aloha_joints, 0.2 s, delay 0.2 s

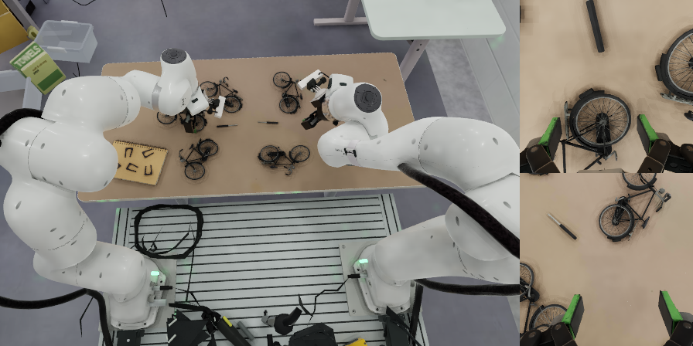R joints 17 -15 6 -155 -1 172 -15, 477 -209 117, 48 18 -86, 61 -77 18, 81. L joints -13 14 -7 -124 4 139 78, 534 209 14, 2 1 -100, -98 19 -2, 81. Camera -143 4 1028, 41 -2 -91, -5 -100 0
[-0.228, 0.244, -0.124, -2.160, 0.068, 2.429, 1.357, 1.00, 0.303, -0.255, 0.112, -2.714, -0.011, 2.999, -0.258, 1.00]

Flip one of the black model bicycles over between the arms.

[-0.179, 0.091, -0.110, -2.153, 0.026, 2.270, 1.451, 1.00, 0.250, -0.025, 0.328, -2.405, -0.224, 2.805, -0.066, 1.00]
